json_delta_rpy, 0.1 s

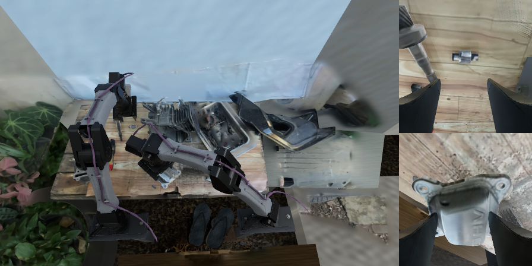R 193 121 72, 14 11 -98, 73 -68 3, 63. L 464 300 87, 32 3 -95, 7 -100 -1, 58. Camera -122 -17 925, 50 -2 -86, -4 -100 0

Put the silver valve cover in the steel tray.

{"right": {"position": {"x": 0.2, "y": -12.7, "z": 6.6}, "rotation": {"roll": -0.3, "pitch": -0.3, "yaw": -0.5}, "grip": 0.37}, "left": {"grip": 0.68}}
